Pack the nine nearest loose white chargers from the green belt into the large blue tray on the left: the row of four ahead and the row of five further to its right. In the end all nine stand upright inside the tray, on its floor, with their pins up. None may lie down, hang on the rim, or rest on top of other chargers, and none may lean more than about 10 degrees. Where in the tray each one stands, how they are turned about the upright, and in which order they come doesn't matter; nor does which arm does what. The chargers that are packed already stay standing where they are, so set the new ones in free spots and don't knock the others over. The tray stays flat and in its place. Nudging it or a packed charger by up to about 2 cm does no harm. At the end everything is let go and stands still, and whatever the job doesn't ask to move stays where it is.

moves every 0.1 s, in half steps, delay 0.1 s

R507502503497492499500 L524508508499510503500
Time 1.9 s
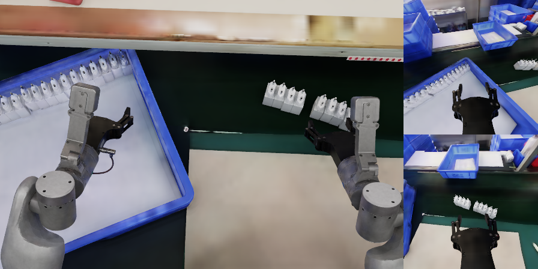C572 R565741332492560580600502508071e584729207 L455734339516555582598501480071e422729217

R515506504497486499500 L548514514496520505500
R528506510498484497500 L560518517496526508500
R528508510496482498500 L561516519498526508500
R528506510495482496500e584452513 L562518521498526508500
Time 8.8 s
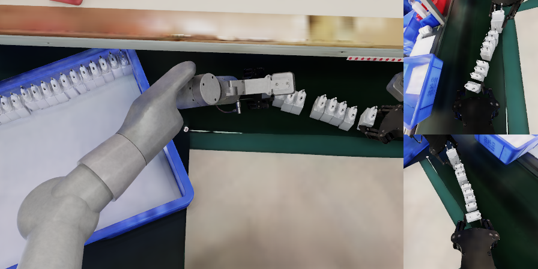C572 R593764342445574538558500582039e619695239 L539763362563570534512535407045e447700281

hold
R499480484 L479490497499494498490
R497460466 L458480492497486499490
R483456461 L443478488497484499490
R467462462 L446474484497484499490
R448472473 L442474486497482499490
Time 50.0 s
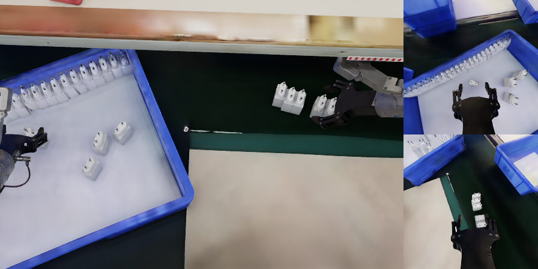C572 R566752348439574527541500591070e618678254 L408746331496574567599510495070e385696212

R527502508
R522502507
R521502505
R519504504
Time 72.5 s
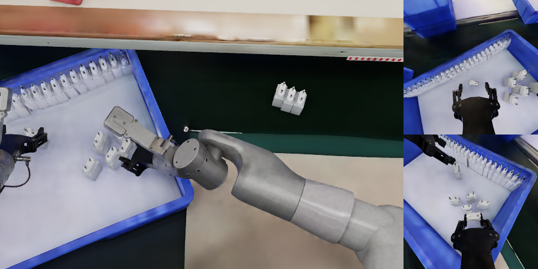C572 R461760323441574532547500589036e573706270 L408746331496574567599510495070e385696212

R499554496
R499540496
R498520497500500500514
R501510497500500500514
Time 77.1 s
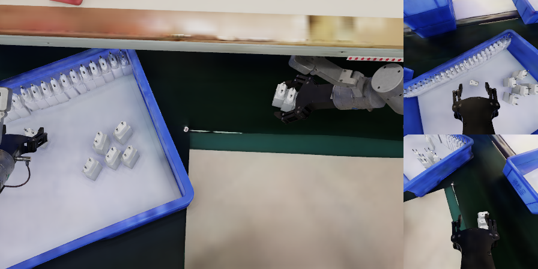C572 R546752351437574524537501593070e611682261 L408746331496574567599510495070e385696212

R539502512
R543500517
R527500511
R520502508
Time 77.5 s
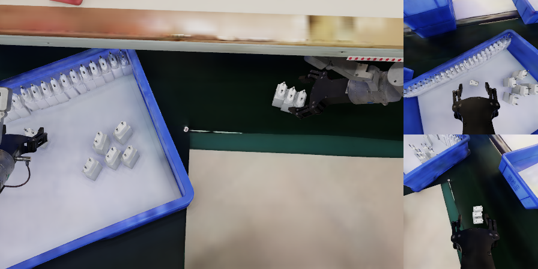C572 R553752353438574524536500593070e611681262 L408746331496574567599510495070e385696212

R519502507
R519500507500498500500
R516500506
R514500507
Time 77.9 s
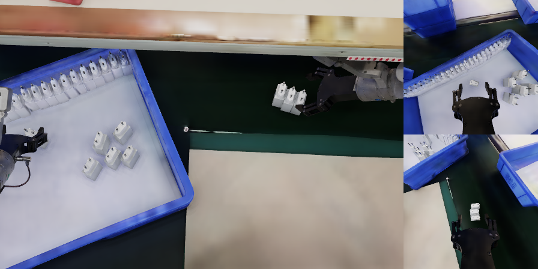C572 R556752354437574523535500594070e610681262 L408746331496574567599510495070e385696212

R513502505
R513502505
R511502502
R506500501
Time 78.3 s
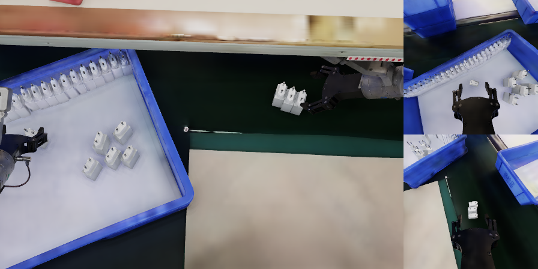C572 R559752356437574523535500594070e609681263 L408746331496574567599510495070e385696212

hold
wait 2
R498522501500498500500
R496544501500496500500
R492562496
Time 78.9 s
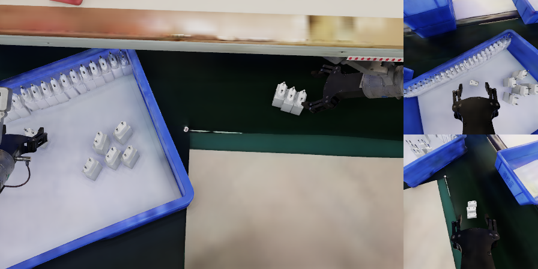C572 R559754356437574523534499594070e608682264 L408746331496574567599510495070e385696212

R491566497498496501500
R492568498
R493568497
R493558497
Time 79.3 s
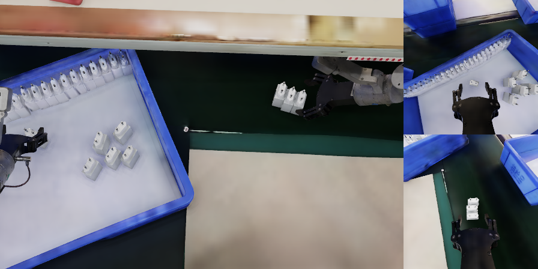C572 R558766356436574522532500595070e602687267 L408746331496574567599510495070e385696212

R495548496
R496526498499500498460
R498512497499500498460
R500502500500500500460
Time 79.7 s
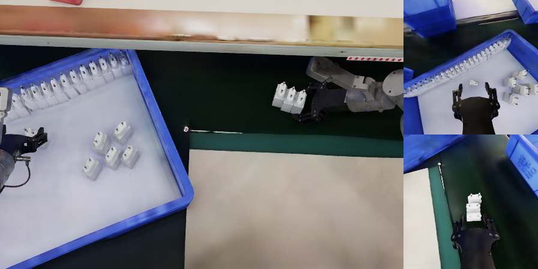C572 R557773356436574521532500595050e598691269 L408746331496574567599510495070e385696212

R500502500500500500470
R500502500500500500475
R500502500500500500475
R499502498500500500475
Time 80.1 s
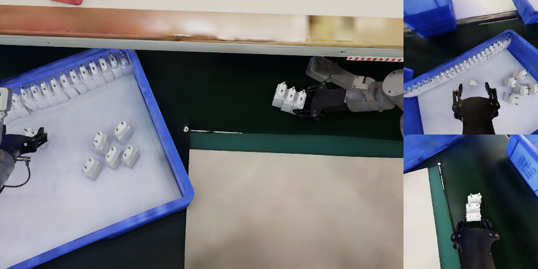C572 R557773356436574521532500595036e598690269 L408746331496574567599510495070e385696212

R505482497
R511466495
R519448499
R519442499
R510460501
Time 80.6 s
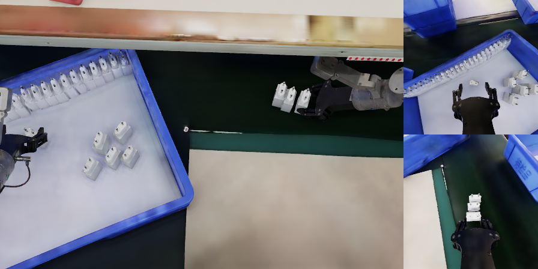C572 R559767355437575521531500595036e602688267 L408746331496574567599510495070e385696212

R504482502
R499494503
R501496502
R501496502
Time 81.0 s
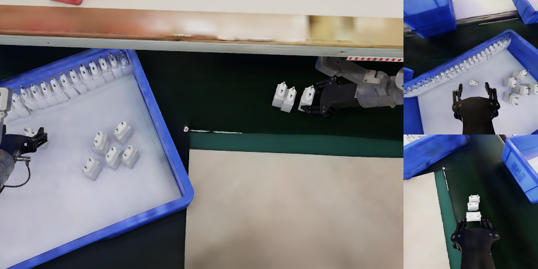C572 R560764355437574521532500595036e605686265 L408746331496574567599510495070e385696212

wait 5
R498480482
R495462467
R485454460
R474454457
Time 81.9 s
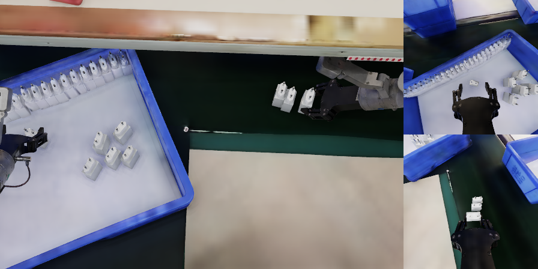C572 R559759351436574521532500595036e610683262 L408746331496574567599510495070e385696212

R457464461501498502490
R447474468501496504490
R437484470
R435488471501498502490
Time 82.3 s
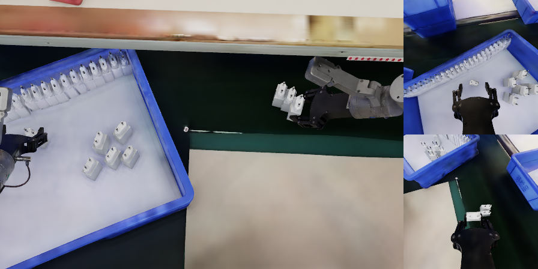C572 R550752344435573521530500595036e615681256 L408746331496574567599510495070e385696212

R434488470502496503490
R434488470
R434490470499496503490
R432490471
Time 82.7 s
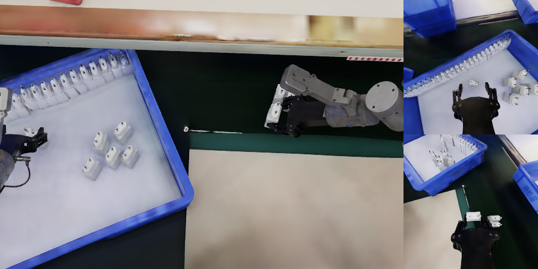C572 R537749339433572520529500596036e616681256 L408746331496574567599510495070e385696212

R432490471501496504490e493520500
R431490469501496504490e491522501
R431494469
R429492470499496503490
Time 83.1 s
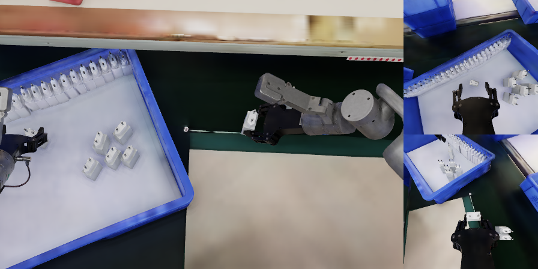C572 R524747334432570519527500596036e614684256 L408746331496574567599510495070e385696212

R429490470501494504490
R431492469
R430494468499496503490
R428492469
